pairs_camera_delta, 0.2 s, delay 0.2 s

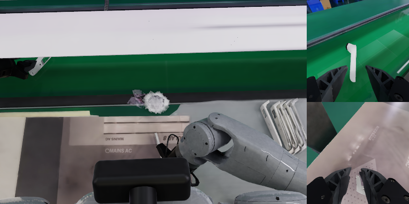R 22 222 1039, -43 59 68, -52 -78 34, 23. L -376 -128 1142, 39 -25 89, 84 50 -22, 38. Camera 1072, 0 -41 -91

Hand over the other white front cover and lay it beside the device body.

R: position x=+14 y=-18 z=-26 rotation rx=+0.2 ry=+1.3 rz=+4.3 grip=+1 | L: grip=+1
